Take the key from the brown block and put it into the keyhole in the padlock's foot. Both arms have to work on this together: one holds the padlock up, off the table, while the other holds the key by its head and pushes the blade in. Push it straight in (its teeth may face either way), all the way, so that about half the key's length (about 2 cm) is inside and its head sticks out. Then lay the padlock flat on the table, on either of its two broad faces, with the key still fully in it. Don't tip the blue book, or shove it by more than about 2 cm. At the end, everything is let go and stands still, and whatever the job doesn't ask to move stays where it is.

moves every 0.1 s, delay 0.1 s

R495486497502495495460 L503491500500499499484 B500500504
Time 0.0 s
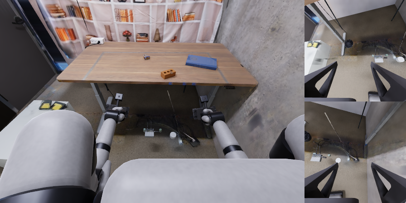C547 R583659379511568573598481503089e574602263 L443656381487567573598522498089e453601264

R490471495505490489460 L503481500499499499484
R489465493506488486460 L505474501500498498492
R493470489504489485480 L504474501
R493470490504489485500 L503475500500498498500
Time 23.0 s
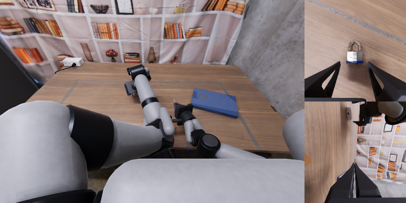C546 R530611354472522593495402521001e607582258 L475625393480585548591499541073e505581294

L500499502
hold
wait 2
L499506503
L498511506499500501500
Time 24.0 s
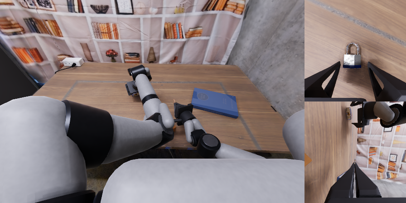C546 R530611354472522593495402521001e607582258 L476628396480586547591499541073e504577297

L495505502
L496503503
L496504504
L496507503500501501500
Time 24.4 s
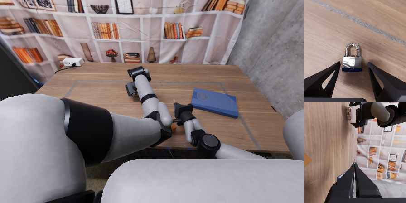C546 R530611354472522593495402521001e607582258 L475630397480586547591499541073e503577298

L496507503
L497504502
L498500502
L498499502
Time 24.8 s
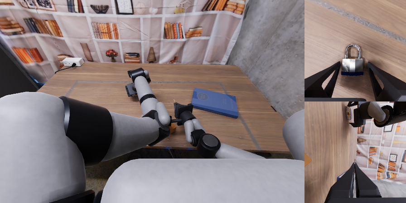C546 R530611354472522593495402521001e607582258 L474632397479586547591500540073e502577298

L499499501
hold
hold
hold
L499500500500500501460
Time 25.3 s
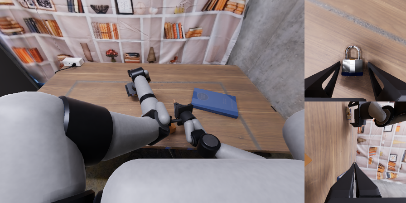C546 R530611354472522593495402521001e607582258 L474632398479585547591500540073e502576299

L499500500500500500460
L499501500500500500460
L500501500500500500460
L500500500500500500460
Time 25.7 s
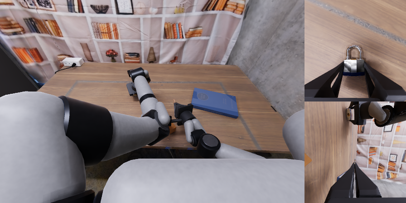C546 R530611354472522593495402521001e607582258 L474632398479585547591500540050e502576299

L500500500500500500460
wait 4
R489495503502501501499 L501486500
R478491506504502501499 L501472500
R466491511505502503499 L509468500502502495490
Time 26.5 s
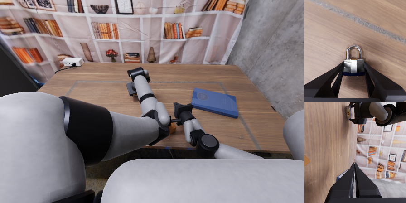C546 R528610355473521594494402520001e605583259 L474631397479586546591501540050e502576298

R464491516506502504499 L519469503504505489490
R472493513505501503499 L520481501503505489490
R471493512505501503499 L519488499503504489490
R469494515506502502499 L523488498503505487490
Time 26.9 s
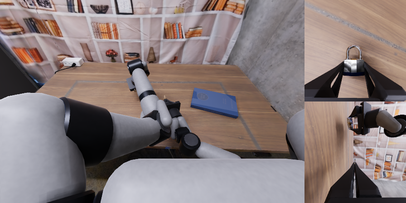C546 R516609360476513596497401513001e592592263 L479622397493586550593488535050e503577298

R471494513505501503499 L521487500503505488490
R475490514505500503499 L522483501504505487490
R478492518505501502499 L526482500505506485490
R485495512503501501499 L518486500504504490490
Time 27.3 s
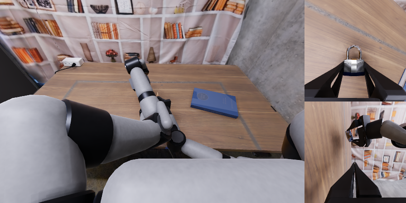C546 R507609365477509597500400509001e583596267 L488618396510585552592472528050e503578297

R492492511 L516488500503504491490
R497494511 L517488499503504489490
R497497512 L519486500503505489490
R497495507 L511489501502503494490e494503500
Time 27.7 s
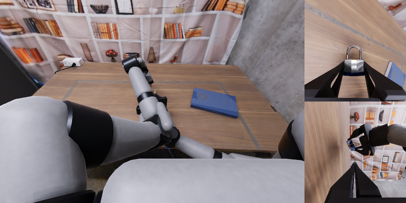C546 R504608370478506597499400506001e579597270 L495615395527580554588456521050e503579296

R497496506 L509489501502502495490e494504500
R498498506 L506490501502502496490
R498497507 L508490500502502495490
R498497506 L506489501502501495490
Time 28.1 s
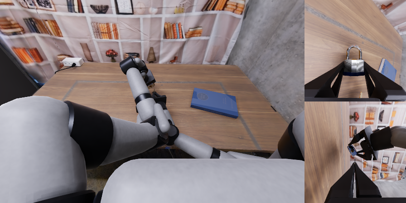C546 R504608371478506597499400506001e577597271 L499613395533578553585451518050e501580296

R498497506 L508489501503502494490
R498497506 L509491501502502494490
R498496506 L508490501502502495490
R499496504 L506492500502501496490
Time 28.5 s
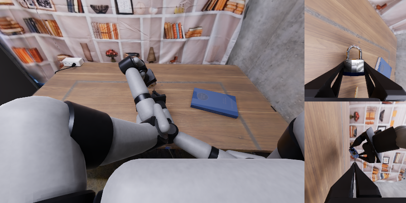C546 R504608373478506597499400506001e577597272 L501612395539575554583446515050e501581296

R499496503 L504492501502501498490
R499497502 L502493501
R499497501 L503494502
R499497501 L504494502
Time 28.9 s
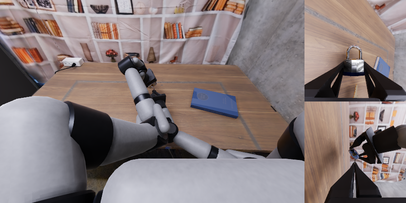C546 R504608373478506597500400506001e577597272 L501611395540574554582445515050e501581296

R499497501 L504494501
R499497501 L502494501
R499498501 L501496501
L500497501
L500498501
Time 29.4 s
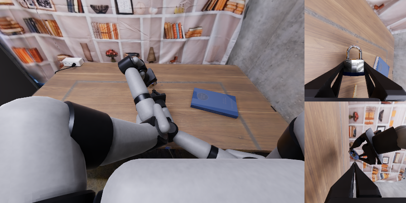C546 R503607374478506597500400506001e576597272 L502610395541574554582444514050e501581296

L500498501
hold
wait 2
R502501502500493501499
R503502504500486501499
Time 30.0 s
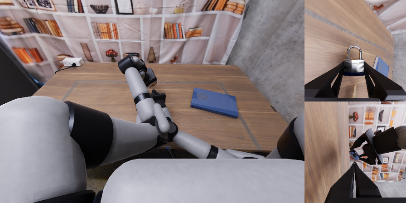C546 R502607374475506597501400506001e577597272 L502610395541573555582444514050e501581296

R508502504501490499499
R505502504501497499499
R498501503
R497501504
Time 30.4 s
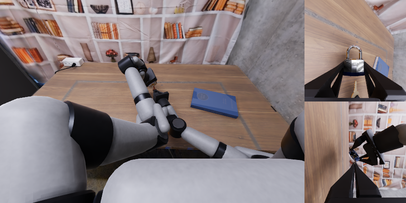C546 R504608376465505594500400505001e581595273 L502610395541573555582444514050e501581296

R499499506
R499499507
R499500506
R499500503e496504497
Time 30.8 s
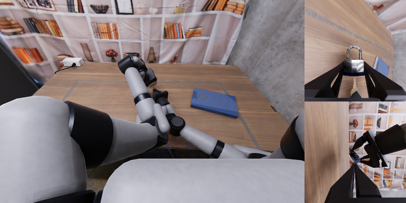C546 R504608378465505594500400505001e580595274 L502610395541573555582444514050e501581296

Re497504496
hold
R498503497
R498502497
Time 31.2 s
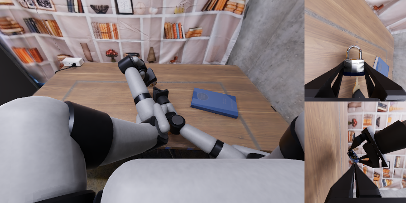C546 R504607380466504594501400504001e579595274 L502610395541573555582444514050e501581296

R498502497
R499502498
hold
hold
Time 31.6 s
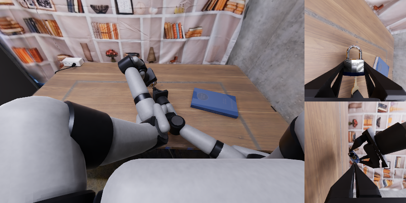C546 R504607379465504594501400505001e579596274 L502610395541573555582444514050e501581296

hold
R499501500
R497502500
R497502500
R499501500
hold
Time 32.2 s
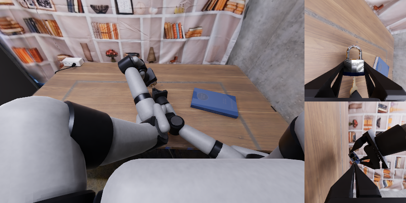C546 R503608379465504594501400505001e579596274 L502610395541573555582444514050e501581296

hold
R500501502
R500501503
R500499504
R500496503
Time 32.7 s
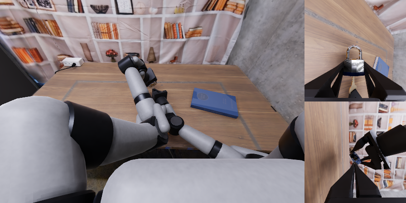C546 R503609379465505594501400505001e578596274 L502610395541573555582444514050e501581296

R500499503
R501502503
R501500504
R502495505
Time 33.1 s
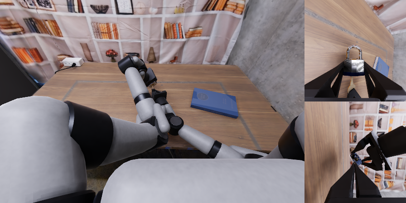C546 R502610379465505594500400506001e578596274 L502610395541573555582444514050e501581296

R501497504
R501500504e495504497
R501497505e496504498
R502495504
R502496505 L500502499
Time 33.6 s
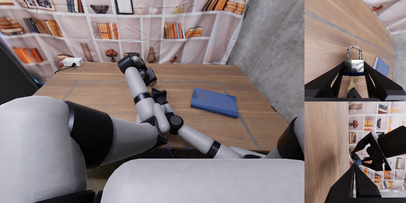C546 R502609380465504593501400505001e577597273 L502609395540573555582444514050e501580296

R500500500 L501502499
R500500500500500500499 L501502499
L501502499
R501499502 L501502499
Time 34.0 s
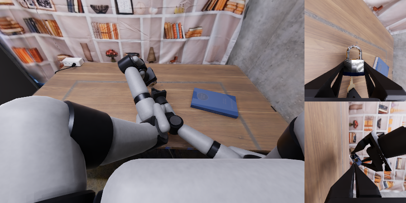C546 R502609380464505593501400505001e577597273 L502609395541573555582444514050e501580296

R501499502 L501502499
R502499498 L500502499
R502499495
R501499496
R502502495
R504501494
R504500499
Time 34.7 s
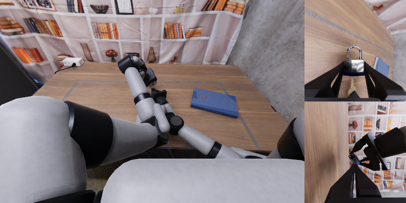C546 R502607378464504593501400505001e578597273 L502610395541573555582444514050e501581296

R503501504
R502501504
R502501503
R501500502
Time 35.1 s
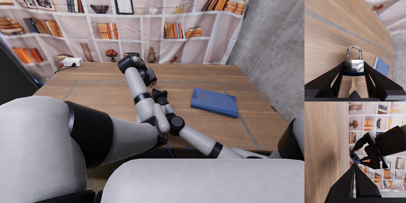C546 R503608378464505593501400505001e578597272 L502610395541573555582444514050e501581296

R501500502
R501499502
R501499502
R501499502
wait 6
R500500501
R500500503
R500498503
R500497502
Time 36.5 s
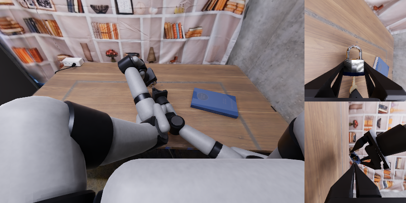C546 R503608380465505593500400505001e578597273 L502610395541573555582444514050e501581296

R499500501
R499503501
R499501501
R500497502
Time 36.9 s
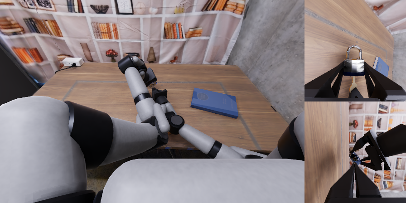C546 R503608380465505593500400505001e578597273 L502610395541573555582444514050e501581296

R500499502
R500502501
R500501501
R500498501
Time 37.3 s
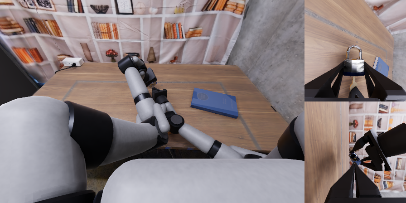C546 R503608381465505593500400505001e577596274 L502610395541573555582444514050e501581296

R500498502
R499498503e496503498
R499499503e495503498
R499500503
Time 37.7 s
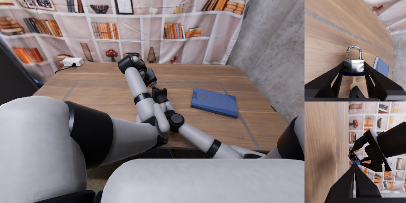C546 R502607382464505593500400505001e577597274 L501609395540573555582444514050e501581296

R500500500 L501501498
R500500500
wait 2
R499500501
R499500504
R499500506
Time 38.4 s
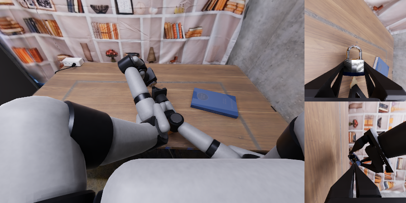C546 R502608382465505593501400506001e576597274 L502610395541573555582444514050e501581296

R499499506
R499498507
R498499507
R498499506
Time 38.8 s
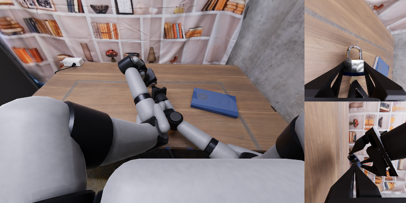C546 R502608385465505593500400506001e574597275 L502610395541573555582444514050e501581296

R498499506
R500500500
R500500500 L502500499
R501501499 L502500499
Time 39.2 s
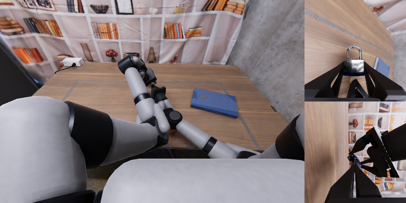C546 R501608386464505593500400505001e574597276 L501610395540573555582445514050e501581296

L502500499
R501501499500500500532 L502500499
R500501499500500500532
R500500500500500500524
R500501499500500500505
hold
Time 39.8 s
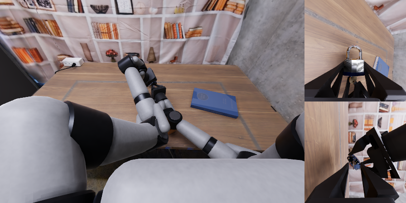C546 R501608386464504593501400505032e574597276 L502610395540573554582444514050e501581296

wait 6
R501500497
R501501493
R501502489
R501505485
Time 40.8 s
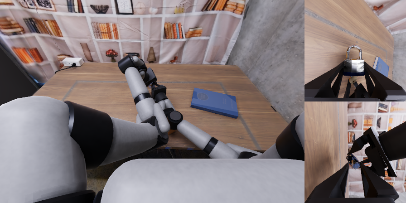C546 R502607384464504593501400505032e575597275 L502610395541573555582444514050e501581296

R503503485
R503502486
R502502488
R501503492
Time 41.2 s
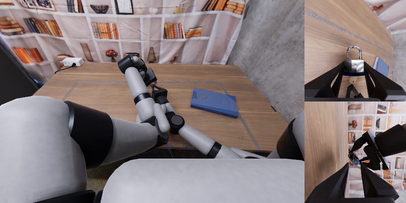C546 R503607379464504593501400504032e577598272 L502610395541573555582444514050e501581296

R501502493
R501501493
R500502491
R501503491
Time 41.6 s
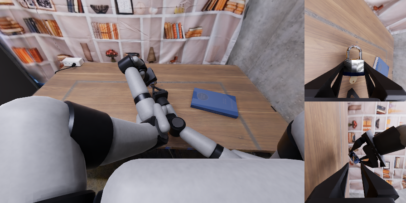C546 R503607377464503593501400504032e579598270 L502610395541573555582444514050e501581296

R501502493
R500502496
R499502498
R499502498
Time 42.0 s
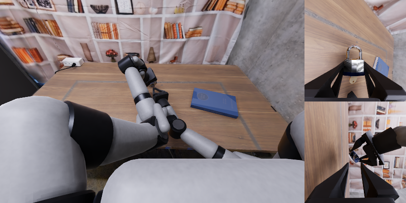C546 R503608375464504593501400505032e580598269 L502610395541573555582444514050e501580296

R500502499
R500502499
R499501499
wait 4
R506499498 L497505499495500501490
R511498497 L495510498490501502490
R515500497 L491513498491502510490
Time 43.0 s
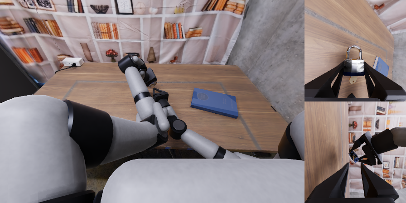C546 R504607374464504593501400504032e581598268 L502611395541575552582444516050e501579297

R516500497 L488513498495504518490
R515499497 L485516497496504521490
R514499497 L482520496496503521490
R515500497 L482520496496503521490
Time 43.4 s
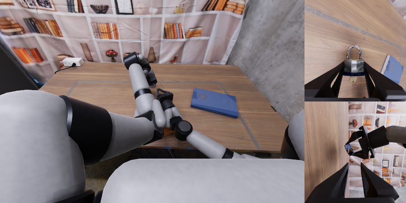C546 R510607372465504593500400505032e586596266 L499617394525586543593466514050e498578299

R515499497 L483518497496503521490
R515498497 L483519497496503522490
R515498497 L483517498497503522490
R515498496 L487516499502501515490
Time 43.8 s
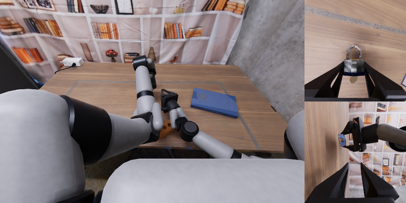C546 R516606371465505593500400505032e590595264 L495624393504592539599492509050e496580298

R514498496 L489515499506500509490
R508499498 L490512497504499505490
R508499499e503501493 L489513495503498504490e506512488
R508498498e503502492 L491508499505498503490e508511488
